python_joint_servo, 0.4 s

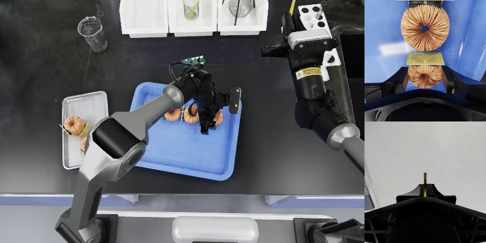R joints 17 88 -48 15 -40 -10, 454 -196 317, 99 12 8, -12 99 1, 4. L joints -39 130 -98 -13 57 66, 342 -30 24, -2 -22 -98, 99 -15 1, 53. Camera 2 4 856, 36 7 -93, 2 -100 -7
right.servo_j([0.300, 1.538, -0.844, 0.270, -0.702, -0.180])
right.gripper.move(0.004)
left.servo_j([-0.676, 2.266, -1.718, -0.230, 1.002, 1.158])
left.gripper.move(0.053)

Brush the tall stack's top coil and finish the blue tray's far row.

right.gripper.move(0.000)
left.servo_j([-0.676, 2.265, -1.715, -0.225, 1.002, 1.158])
left.gripper.move(0.018)
